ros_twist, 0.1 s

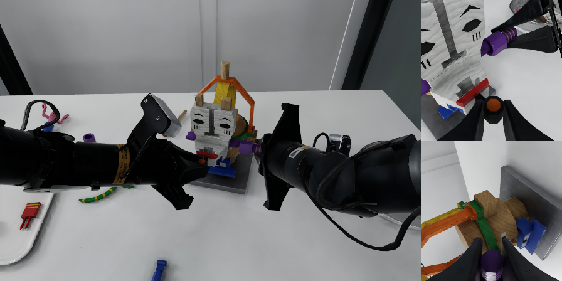R 377 -111 127, 83 24 -51, -55 17 -82, 15. L 336 3 130, 44 -76 -49, -87 -49 -2, 17. Camera -2 -21 470, 76 1 -65, 0 -100 -1

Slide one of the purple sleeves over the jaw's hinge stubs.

right_twist: {linear: {x: 0.004, y: 0.012, z: 0.001}, angular: {x: 0.00, y: 0.00, z: 0.00}}
right_gripper: {position: 0.000}
left_twist: {linear: {x: 0.000, y: 0.000, z: 0.000}, angular: {x: 0.00, y: 0.00, z: 0.00}}
left_gripper: {position: 0.000}
